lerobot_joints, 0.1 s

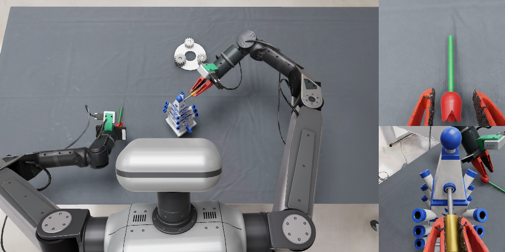R joints 32 158 -114 59 -80 -92, 447 -64 232, -53 73 -42, 81 58 -1, 11. L joints 2 128 -45 89 79 -86, 398 241 47, 70 -6 -71, -9 -100 0, 31. Camera 30 -19 1142, 31 -2 -95, -3 -100 1
{"right_j1.pos": 31.7, "right_j2.pos": 158.0, "right_j3.pos": -114.3, "right_j4.pos": 59.4, "right_j5.pos": -80.4, "right_j6.pos": -91.7, "right_grip.pos": 11, "left_j1.pos": 1.8, "left_j2.pos": 128.0, "left_j3.pos": -44.9, "left_j4.pos": 88.7, "left_j5.pos": 79.3, "left_j6.pos": -86.4, "left_grip.pos": 32}

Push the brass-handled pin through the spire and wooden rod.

{"right_j1.pos": 31.7, "right_j2.pos": 157.8, "right_j3.pos": -113.5, "right_j4.pos": 59.0, "right_j5.pos": -79.9, "right_j6.pos": -91.4, "right_grip.pos": 0, "left_j1.pos": 1.8, "left_j2.pos": 128.0, "left_j3.pos": -44.9, "left_j4.pos": 88.7, "left_j5.pos": 79.3, "left_j6.pos": -86.4, "left_grip.pos": 31}
